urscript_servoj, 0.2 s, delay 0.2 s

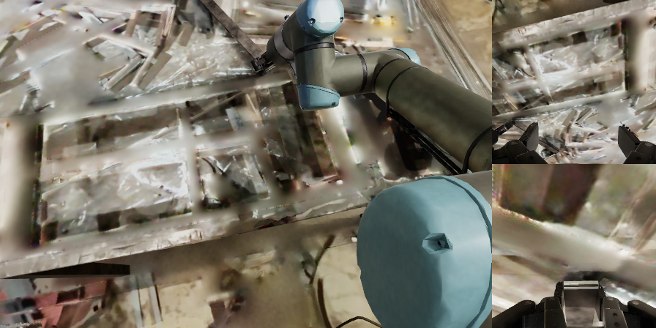R joints 100 -38 71 -150 -78 -22, 825 30 25, 39 28 -87, -58 81 0, 35. L joints 71 -127 112 -103 -82 -14, 375 361 420, 48 1 -88, 2 100 2, 88. Camera 282 57 670, 35 2 -93, 3 -100 -1
servoj([1.7462, -0.6582, 1.2395, -2.6252, -1.3676, -0.3847]) # right
rq_move(152) # right
servoj([1.2471, -2.2104, 1.9535, -1.8040, -1.4242, -0.2458]) # left
rq_move(0) # left

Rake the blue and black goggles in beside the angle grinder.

servoj([1.6738, -0.8267, 1.5657, -2.7720, -1.3347, -0.4519]) # right
rq_move(254) # right
